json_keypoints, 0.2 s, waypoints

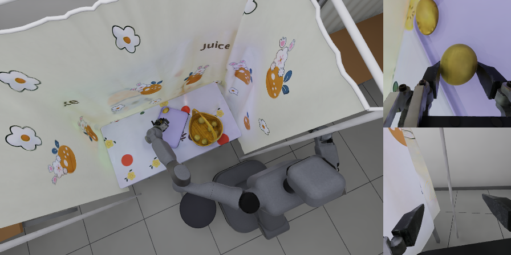R 418 -328 233, 93 26 -26, 27 -96 0, 88. L 683 475 33, 47 -23 -85, -87 -30 -40, 49. Camera 233 404 1470, 22 -8 -97, -40 -92 -1
{"right": {"points": [306.7, -359.2, 264.7, 403.5, -275.7, 233.4, 432.8, -379.8, 233.1]}, "left": {"points": [625.9, 502.1, 135.5, 652.8, 464.6, 19.5, 712.5, 485.3, 47.1]}}

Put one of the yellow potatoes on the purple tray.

{"left": {"points": [624.6, 504.2, 132.5, 644.9, 464.2, 14.0, 715.7, 488.3, 46.0]}}
